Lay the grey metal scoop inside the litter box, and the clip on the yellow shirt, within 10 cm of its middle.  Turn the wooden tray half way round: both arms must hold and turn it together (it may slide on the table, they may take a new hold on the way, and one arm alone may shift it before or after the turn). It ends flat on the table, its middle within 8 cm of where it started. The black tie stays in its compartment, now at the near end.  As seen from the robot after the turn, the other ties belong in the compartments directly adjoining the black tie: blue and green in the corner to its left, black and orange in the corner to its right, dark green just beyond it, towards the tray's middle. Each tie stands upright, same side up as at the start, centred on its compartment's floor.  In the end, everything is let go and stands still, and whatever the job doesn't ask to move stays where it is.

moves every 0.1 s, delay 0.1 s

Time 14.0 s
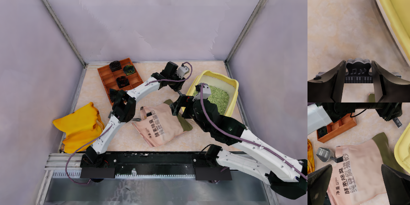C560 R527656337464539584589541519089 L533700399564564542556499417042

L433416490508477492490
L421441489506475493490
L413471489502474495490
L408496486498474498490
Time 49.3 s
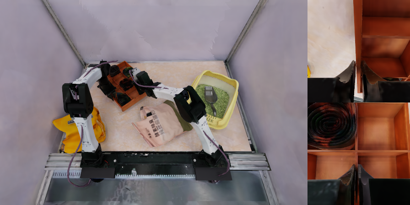C560 R465706401443558558572501570003 L421707378493600501573504568007

R515484511502466500498 L540482478502466501494
R511483511502466501498 L539482479501466501494
R506484512502466503498 L536484480501465502494
R501487511502467504498 L531486483501467502494
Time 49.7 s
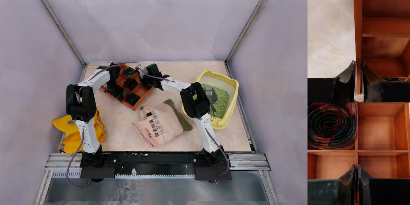C560 R472705406431560541551501586003 L435706373493600500553504584007

R499487509502469505498 L527487485501469503494
R497486506502474506498 L522486488501473502494
R497485504502478506498 L518486491501477502494
R494486504504483507498 L511490494502482502494
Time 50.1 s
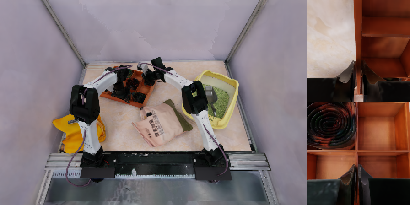C560 R474706411423560523529501596003 L446706370492600498532505595007

R492487507506486508498 L506494498503485501494
R491493507506490508498 L501500499503489501494
R490497507506492508498 L498507501503492501494
R490502505505494508498 L496510499503493501494
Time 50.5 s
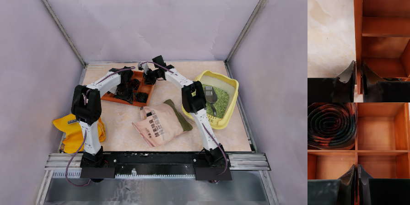C560 R474706413421559517521501598004 L450707369491600498523504597007

R491505503504495507498 L495512497501494501494
R492506501502495507498 L494510494500495501494
R493506498500495506498 L494507491498495501494
R493504497499495505537 L494505491497495501533
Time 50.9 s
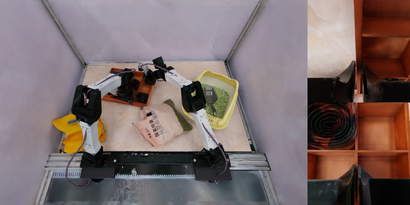C560 R473708414420557518520498598004 L450710370491600501522501598007

R494502497499496505537 L494504490497495501533
R495502497499496504530 L494503490497496501529
R496504497499497503500 L493503486495498501500
R497505496498497503500 L493503484494499502500
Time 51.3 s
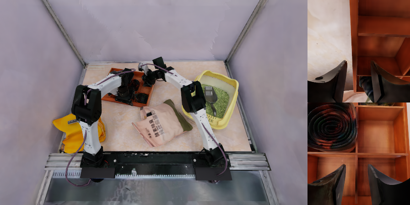C560 R472708414418555517518497598039 L450711372491600503519499598039

R498505496498497502500 L492503483494499502500
R498506496498497502500 L493503485494499502500
R500507497 L494502486495499501500
R501507499 L495498491497500501500
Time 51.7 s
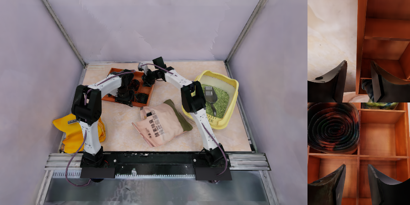C560 R471707413416553515516498599039 L449712370490600500518501598039

R501506500 L497498495
R501503500 L498497499
L499498501
R501497501
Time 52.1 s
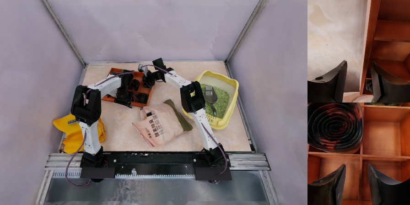C560 R471710412416553513515500599039 L448711368490599498518504598039

R501497501
R500497501
R500497501
R500497501
R500497501
R500498501
R500497501
R502494498499501499500 L499494497498500500500
R503490495497501498500 L497487492496500501500
R503476495497501498500 L497473492496500501500
R504462496497501498500 L499459496
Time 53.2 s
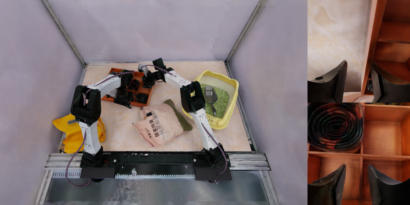C560 R471710412417554512515501599039 L448711367489599496517506598039

R510440503499504499500 L501446499500510504509
R517426507500507499500 L503440500502521508509
R532440515501509500500 L516451508505533513517
R547453524502510500500 L528465514508541517512
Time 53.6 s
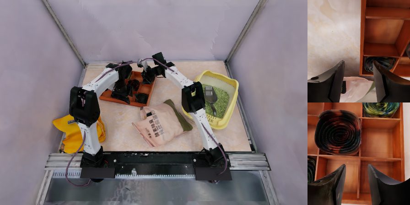C560 R472698413417554513516500599039 L449695370488599500524503597049

R548469523501510500500 L544487522511545519519
R541480519500508500500 L550508529512546521512
R522484507500504500500 L537527526511541521515
R506483498 L526533523512537519508
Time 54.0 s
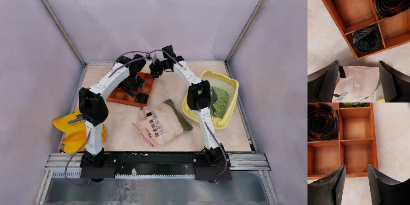C560 R486693422419554522526500597039 L463686376480596520562496578070

R497482494 L511529515509528515508
R496482494 L501526509506521513500
R496482494 L499515508505513509500
R496481494 L501507508505509506500
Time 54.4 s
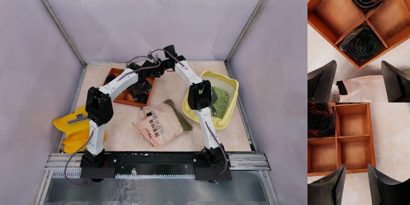C560 R488693422419554522527501596039 L467694378476593529581503559078

R496481495 L503501509505505504500
R497482496 L504500507505504503500
R498487499 L503501506504503503500
R500494501 L503501506504502503500
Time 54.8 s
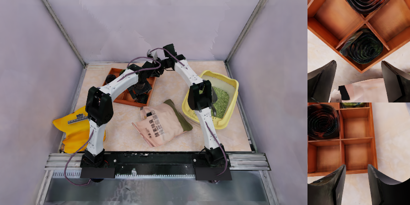C560 R487689421418553522526500597039 L467695379475592531583504556078

R501502501 L503501505504502502500
R501506500 L503502502502501502500
R501507500 L502502501
R501506500 L500502500
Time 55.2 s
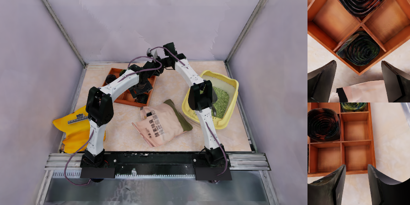C560 R487686421418553523526498597039 L468695380474590535584503554078

R501506500 L499502500
R501506500 L499503500
R501506500 L500502500
R501506500 L500502500
R501506500 L500502499
R501506500 L500502500
R501506500 L500502500
R501506500
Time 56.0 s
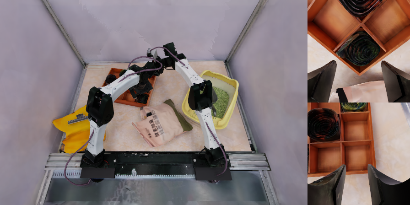C560 R487687421418553523526498597039 L468695380473590535584504554078

R500504501
R500503501
R500502501
R500502501
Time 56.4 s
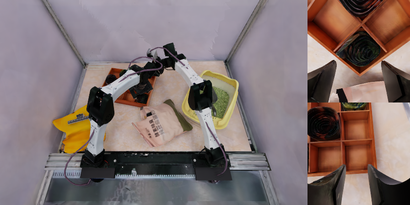C560 R487687421418553522526499597039 L468695380473590534584505554078

R500502501
R500502501
R500502501
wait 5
L502504503501500499500
L503508506502500498500
L503514508502500498500
L503521508
L501527504
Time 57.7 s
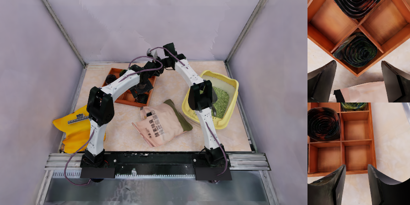C560 R487687421418553523526499597039 L469695382474590536584502554078

L500531501
L498531500
L498529500
L498524499
